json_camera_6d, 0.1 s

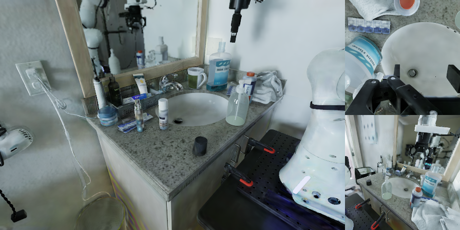R 265 -327 734, 1 86 51, -34 48 -81, 69. Camera 379, -1 -87 -50
{"arm": {"position": [0.265, -0.327, 0.734], "rotation": [0.941, 0.166, -0.294, -0.338, 0.479, -0.810], "gripper": 0.069}}

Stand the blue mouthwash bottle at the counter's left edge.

{"arm": {"position": [0.264, -0.364, 0.770], "rotation": [0.949, 0.147, -0.280, -0.316, 0.475, -0.822], "gripper": 0.068}}
